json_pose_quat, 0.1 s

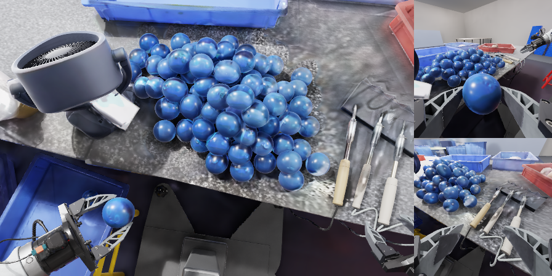R 251 -400 119, 74 34 -58, 39 -92 -4, 79. L 173 206 165, 66 -69 -30, -73 -69 0, 64. Camera 198 8 771, 28 6 -96, 17 -99 -1
{"right": {"position": [0.251, -0.400, 0.119], "rotation": [0.110, -0.873, -0.165, -0.446], "gripper": 0.079}, "left": {"position": [0.173, 0.206, 0.165], "rotation": [0.233, 0.741, -0.319, 0.543], "gripper": 0.064}}

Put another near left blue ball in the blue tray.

{"left": {"position": [0.153, 0.230, 0.179], "rotation": [0.228, 0.740, -0.316, 0.548], "gripper": 0.052}}
